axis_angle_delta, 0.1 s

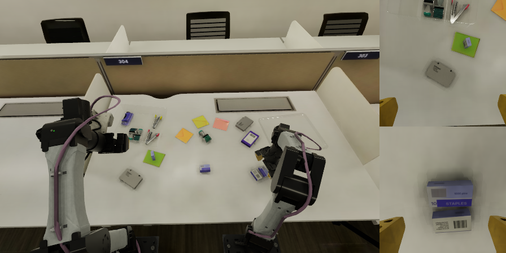R 306 -353 55, 0 4 -100, -95 -31 -2, 79. L 277 271 314, 45 -2 -89, 0 -100 3, 91. Camera -82 -7 858, 62 0 -78, -2 -100 -2

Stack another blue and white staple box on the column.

right position: 0.0 -0.8 -0.4; rotation: -0.89 -0.02 0.45 2.5; gripper: 7.9
left position: 0.0 0.0 0.0; gripper: 9.1
